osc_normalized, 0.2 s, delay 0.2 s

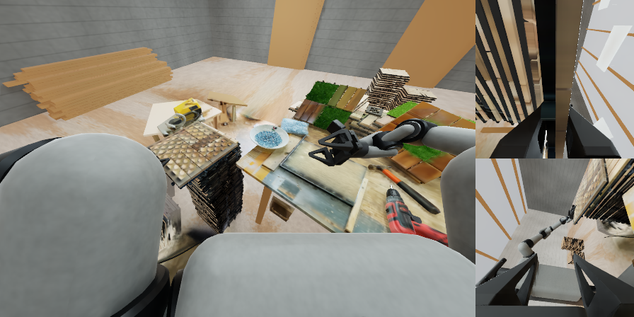R 391 -185 248, -1 100 1, 21 1 -98, 62. L 481 361 85, 75 -67 2, 0 3 100, 23. Base. Camera 68 62 543, 69 0 -72, 0 -100 0

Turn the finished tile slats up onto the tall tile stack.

[0.000, 0.000, 0.000, 0.000, 0.000, 0.000, -0.40, 0.006, -0.002, -0.014, -0.004, -0.008, 0.002, 1.00, 0.000, 0.000, 0.000]
